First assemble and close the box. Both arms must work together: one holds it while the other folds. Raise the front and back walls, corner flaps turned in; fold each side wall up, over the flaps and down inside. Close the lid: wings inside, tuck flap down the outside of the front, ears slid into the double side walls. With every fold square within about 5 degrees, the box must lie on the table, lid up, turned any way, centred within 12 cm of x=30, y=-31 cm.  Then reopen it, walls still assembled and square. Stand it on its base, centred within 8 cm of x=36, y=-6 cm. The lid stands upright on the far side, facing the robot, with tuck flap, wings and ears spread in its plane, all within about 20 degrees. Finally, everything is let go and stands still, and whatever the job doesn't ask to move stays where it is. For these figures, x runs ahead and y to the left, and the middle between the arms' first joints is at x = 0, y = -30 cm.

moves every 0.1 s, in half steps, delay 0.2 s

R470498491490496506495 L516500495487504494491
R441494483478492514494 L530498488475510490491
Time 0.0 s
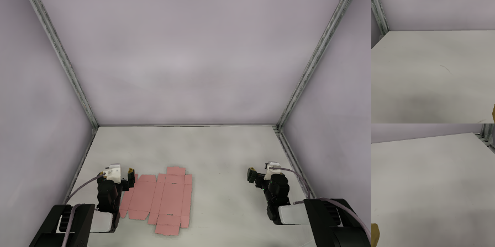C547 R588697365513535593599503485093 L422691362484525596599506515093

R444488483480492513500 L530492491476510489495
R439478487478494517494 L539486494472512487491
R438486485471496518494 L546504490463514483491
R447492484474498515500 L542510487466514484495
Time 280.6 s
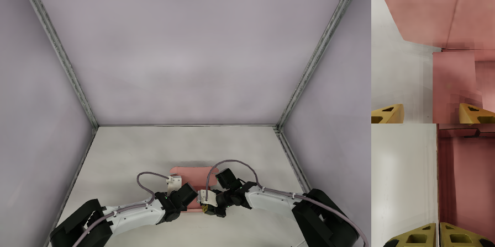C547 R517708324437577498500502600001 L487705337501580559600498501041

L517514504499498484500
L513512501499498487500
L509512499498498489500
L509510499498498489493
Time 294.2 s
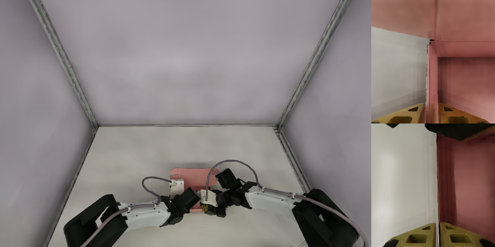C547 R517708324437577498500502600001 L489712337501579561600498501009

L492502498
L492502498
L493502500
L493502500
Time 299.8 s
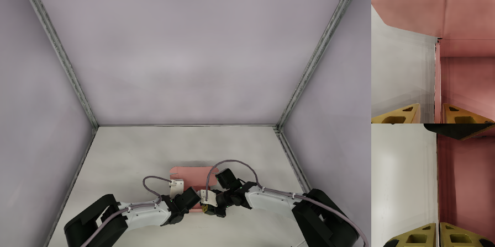C547 R517708324437577498500502600001 L488711337497580560600502502016

L506446501503502493484
L504458500503502493484
L504472500
L504478502504502495500
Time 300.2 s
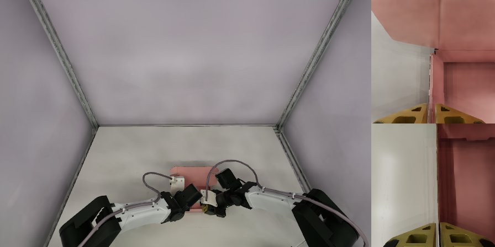C547 R517708324436577499499501600001 L488706337497580560600502502004

L504478502504502495500
L504478502504502495500
L503478501504502495499
L503478501504502495499
L503478501504500495499
L503478501504500495499
L503478501504502495499
L504478502504502495499
L504478502504502495499
L503478501504500495499
L503478501504500495499
L504478502504500495499
L504478502504502495499
L504478502504502495499
L504478502504502495499
L503478501504500495499
L503478501504500495499
L503480501
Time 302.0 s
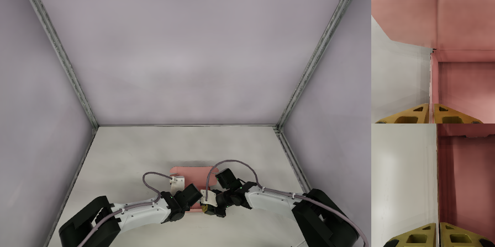C547 R517708324436577498499501600001 L488706337497580560600502502002

L504482502
L504482502
L504484502
L504486502
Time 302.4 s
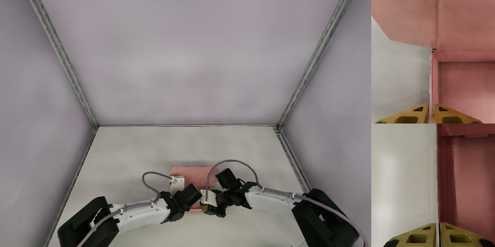C547 R516708324436577498499502600001 L488705337497580560600502502002

L505486504
L505488504
L505488504
L505488504
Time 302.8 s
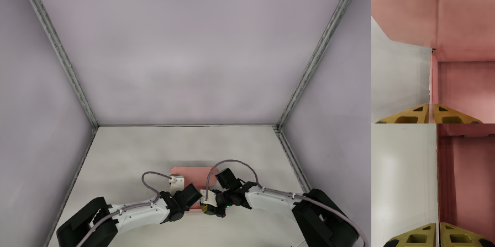C547 R516708323435576498499502600001 L488705337497580560600502502002

L505488504
L505488504
L505488504
L505490504
L505490504
L505492504
L505492504
L505494504
L505494504
L505494504
L505494504
L505494504
L505494504
L505494504
L505496504
L505496504
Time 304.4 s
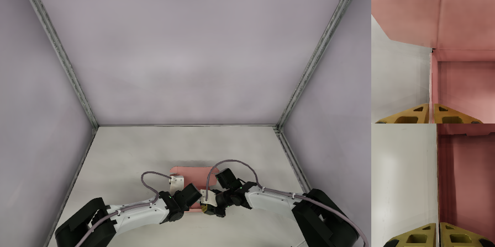C547 R516708324435576498499502600001 L488704337498580560600501502002

L505498504
L505498504
L505500504
L505500504
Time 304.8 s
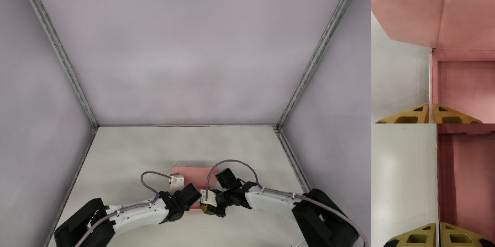C547 R516708324435576498499501600001 L488704337498580560600501502002

L505500504
L503500505
L503500505
L503500505
L503500505
L503500505
L503500505
L502500503
L502500503
L502500503
L502500503
L502500503
L504500502
L504500502
L502500503
L502500503
L502500503
L504500502
L504502502
L502504503
L502504503
L502506503
L504508502
L504510502
L504512502
L502512503
L501514502
L501516502
L501518502
L501520502
L501522502
L501522502
L500524500
L500526500
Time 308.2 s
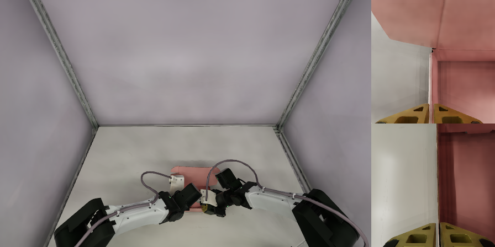C547 R517708324436577499499501600001 L489703337499579561600500502002

L500526500
L499526498
L501526497
L501526497
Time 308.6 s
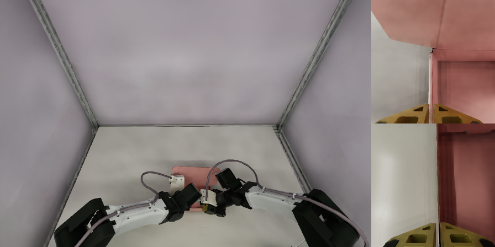C547 R517708324436577499500501600001 L489703337499579561600500501002

L499526498
L499526498
L499526498
L499526498
L499526498
L499526498
R498500497 L500500500500500500499
R497500495 L500500500
R496498493495498503500
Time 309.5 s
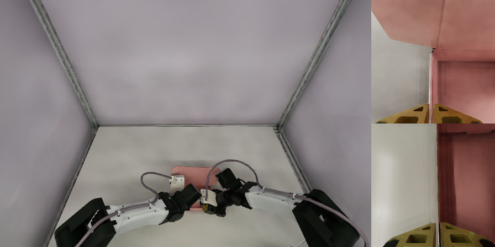C547 R517708324437577500500500600001 L489704338500578562600500501002

R496498493495498503500
R496498493495498503500 L498502497
R496498493495498503500 L497506495
R496498493495498503500 L495510492497500502499
R496498493495498503500 L494514490495502503499
R495500492495498503500 L491518489493500504499
R495498492495498503500 L489522486492502505499
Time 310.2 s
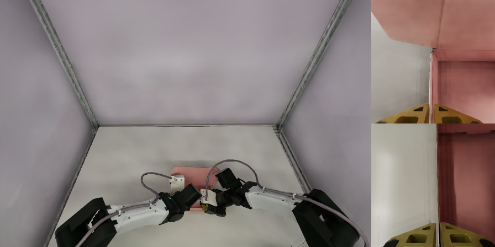C547 R517708325437578500500500600001 L489704338500578562600499501002

R495498492495498503500 L488526484490502506499
R496498493495498503500 L488528481490502506499
R496498493495498503500 L486532478488502508499
R496498493496498505500 L485536476487502509499
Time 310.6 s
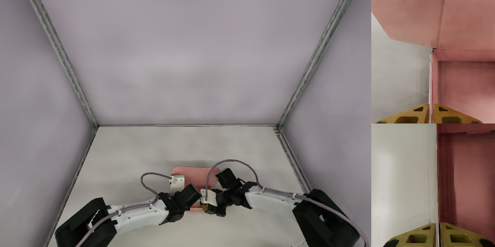C547 R517708325437578500500500600001 L489704338500578562600499501002

R493498493496496505500 L481538474485502510499
R493498493496496505500 L480540472483502511499
R493498493496496505500 L478538474483502511499
R493498493494496506500 L478538474483502511499
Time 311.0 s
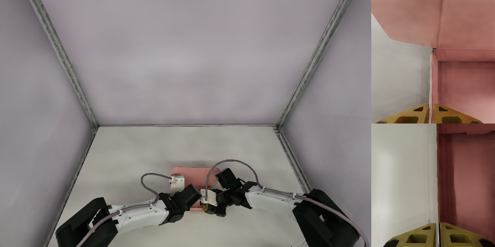C547 R517708325438578500501500600001 L489705338500578563600499501002

R493498493494496506500 L480538472483502511499
R492498491496496505500 L480538472483502511499
R492496491496496505500 L480538472483502511499
R492496491494496506500 L480536472483502511499
R493496493494496506500 L479536471483502511499
R493496493494496506500 L479536471483502511499
R490496492494496506500 L477536472483502511499
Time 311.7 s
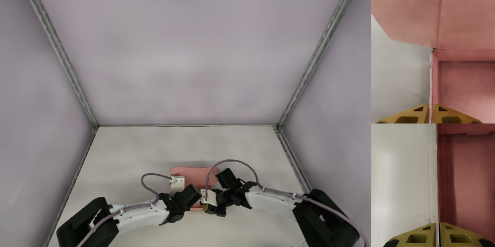C547 R518708325438578500501500600001 L489705338500578563600499501002

R490496492494496506500 L477534472483502511499
R490496492494496506500 L477534472483502511499
R490496492494496506500 L479534471483502511499
R490496492494496506500 L479534471483502511499
R490496492494496506500 L479534471483502511499
R490496492494496506500 L477534472483502511499
R490496492494496506500 L477534472483502511499
R490496492494496506500 L478534474483502511499
R491496494494496506500 L479534471483502511499
R491496494494496506500 L479534471483502511499
R491496494494496506500 L479534471483502511499
R490496492494496506500 L477534472483502511499
R490496492494496506500 L478534474483502511499
R490496492496496505500 L478532474485502510499
R493498493496496505500 L480532472485502510499
R494498494496498505500 L480532472485502510499
R498500497498498501500 L482526476487502509499
R499502498500498500500 L485520481490502506499
L489514486492502505499
L492508488495500503499
L496504493497500502499
L498498497498500501499
L498498497
L498498497498500501514
L498498497498500501513
L498498497498500501510
L498498497
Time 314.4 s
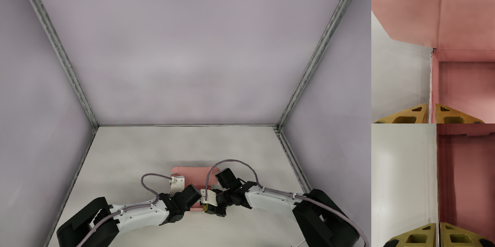C547 R518708325438579500501500600001 L489705338500578563600498501009

L498498497
L498498497
L498498497
L498498497
L498492497497502502500
L497486495493500504500
L498480497495500503500
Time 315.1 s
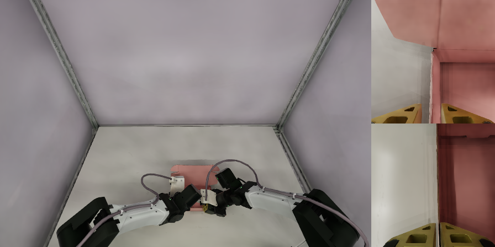C547 R518708325438579500501500600001 L489706338500578562600498502014

L503474501
L501478502
L501482502
L504482502
